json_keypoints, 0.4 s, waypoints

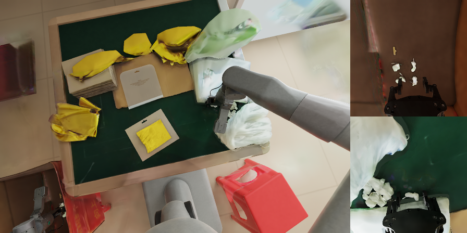R 422 -291 13, 1 -1 -100, 33 94 0, 50. L 121 595 -183, 7 19 -98, 11 -98 -18, 49. Camera 284 -70 703, 19 -4 -98, -24 -97 -1
{"right": {"points": [421.3, -290.4, 132.9, 410.5, -324.2, 13.0, 433.8, -257.9, 12.9]}, "left": {"points": [112.7, 572.6, -65.4, 124.6, 561.8, -189.3, 116.8, 629.1, -176.7]}}

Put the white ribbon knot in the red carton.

{"right": {"points": [420.1, -290.4, 132.7, 417.7, -300.5, 12.7, 424.3, -281.6, 12.7]}, "left": {"points": [114.8, 574.9, -30.7, 128.0, 556.3, -153.6, 120.0, 625.3, -145.0]}}
